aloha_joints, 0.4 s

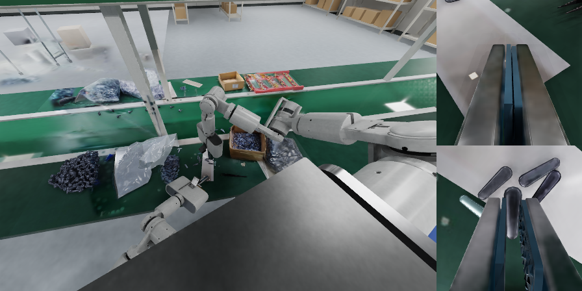R joints -37 83 49 -70 38 108 -58, 461 -210 48, 1 0 -100, 100 9 1, 6. L joints -89 -105 152 -82 4 33 5, 378 -139 15, 38 -80 -47, -91 -42 -1, 0. Torso joints 196. Base. Head -28 52. Camera 54 -29 689, 55 -31 -78, -49 -87 0
[-1.557, -1.838, 2.654, -1.432, 0.063, 0.578, 0.095, 0.00, -0.649, 1.447, 0.848, -1.217, 0.655, 1.877, -1.015, 0.07, 0.196, 0.000, 0.000, 0.000, -0.497, 0.901]

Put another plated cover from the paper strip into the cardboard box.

[-1.557, -1.838, 2.654, -1.432, 0.062, 0.578, 0.095, 0.00, -0.619, 1.406, 0.871, -1.285, 0.701, 1.958, -1.006, 0.03, 0.196, 0.000, 0.000, 0.000, -0.496, 0.900]
